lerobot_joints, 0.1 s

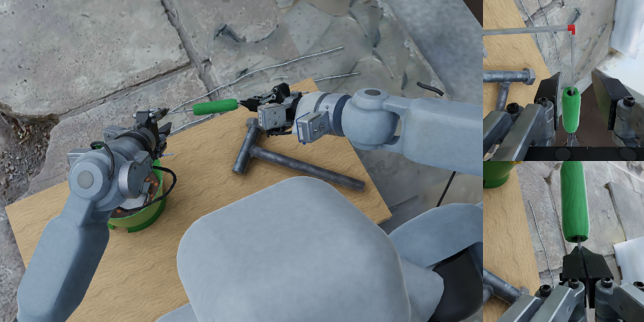R joints -43 13 -18 121 10 -14 -10, 472 -175 390, 67 48 -56, 71 -20 68, 3. L joints 34 -59 9 -117 -140 -26 -65, 495 -20 415, 52 -51 -69, 70 -20 68, 28. Camera -29 67 1481, 33 -16 -93, -43 -90 0
{"right_j1.pos": -43.0, "right_j2.pos": 12.8, "right_j3.pos": -18.2, "right_j4.pos": 121.3, "right_j5.pos": 9.8, "right_j6.pos": -14.3, "right_j7.pos": -9.8, "right_grip.pos": 3, "left_j1.pos": 34.3, "left_j2.pos": -58.8, "left_j3.pos": 9.4, "left_j4.pos": -116.9, "left_j5.pos": -139.5, "left_j6.pos": -25.8, "left_j7.pos": -64.7, "left_grip.pos": 28}

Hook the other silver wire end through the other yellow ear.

{"right_j1.pos": -43.0, "right_j2.pos": 12.8, "right_j3.pos": -18.2, "right_j4.pos": 121.3, "right_j5.pos": 9.8, "right_j6.pos": -14.3, "right_j7.pos": -9.8, "right_grip.pos": 0, "left_j1.pos": 34.9, "left_j2.pos": -59.9, "left_j3.pos": 9.4, "left_j4.pos": -113.4, "left_j5.pos": -140.3, "left_j6.pos": -23.5, "left_j7.pos": -62.3, "left_grip.pos": 24}
